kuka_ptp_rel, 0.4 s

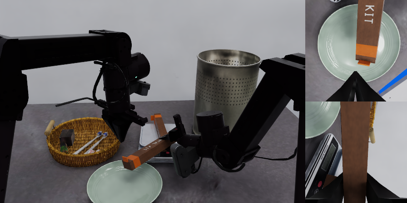R joints 31 100 31 49 -14 -98, 353 -53 96, 66 67 -33, 21 26 94, 24. L joints -41 109 104 -82 0 4, 275 64 161, 0 -4 -100, -72 -70 3, 0. Camera -327 3 545, 91 -3 -42, -3 -100 0

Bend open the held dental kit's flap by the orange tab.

R: PTP_REL {A1 0.21, A2 0.87, A3 0.05, A4 1.29, A5 -0.11, A6 -0.35}
R: GRIP(18.4)
L: PTP_REL {A1 -0.19, A2 -0.12, A3 -0.94, A4 0.89, A5 0.01, A6 0.45}
